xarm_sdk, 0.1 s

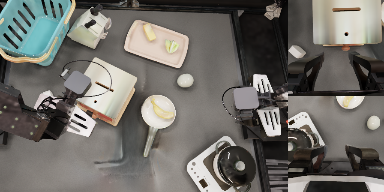R -43 -281 175, 0 26 -96, 100 8 2, 37. L -18 152 124, 36 -19 -91, -49 -87 -1, 46. Camera -183 40 781, 30 -10 -95, -4 -99 10
right.set_servo_cartesian([-43.0, -280.9, 175.0, 178.6, -15.3, 94.7])
right.set_gripper_position(615)
left.set_servo_cartesian([-17.6, 151.6, 123.5, -179.5, -24.1, -29.3])
left.set_gripper_position(760)

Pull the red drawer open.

right.set_servo_cartesian([-27.1, -273.2, 184.1, 179.1, -13.6, 93.1])
right.set_gripper_position(632)
left.set_servo_cartesian([-20.6, 138.7, 111.7, -180.0, -25.5, -28.7])
left.set_gripper_position(753)
